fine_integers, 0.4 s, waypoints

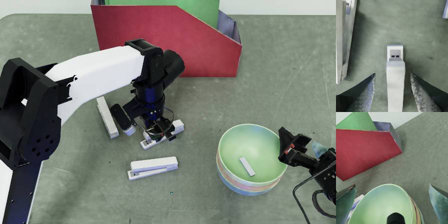R 231 -253 176, 92 22 -32, 2 -85 -53, 88. L 336 40 43, -1 0 -100, 85 53 -1, 43. Camera -111 -6 691, 62 1 -78, 2 -100 0
23140,-25278,17632,-21905,4047,-14691,8780,33598,3982,4325,-15138,-27425,99,4300

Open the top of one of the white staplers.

23141,-25278,17637,-21904,4046,-14692,8780,33798,3985,3725,-15060,-27551,160,0
